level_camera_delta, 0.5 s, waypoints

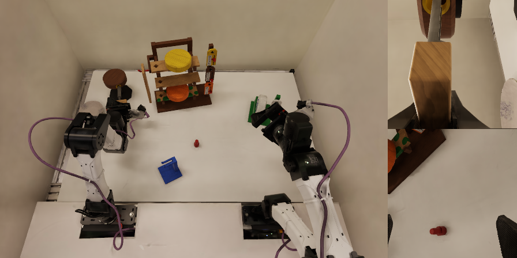R 248 685 431, -6 43 90, 77 59 -23, 82. L -363 847 641, -19 6 98, 0 100 -6, 15. Camera 964, 1 86 50, 100 -1 0

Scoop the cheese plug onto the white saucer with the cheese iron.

R500500500 L486497500502497500485
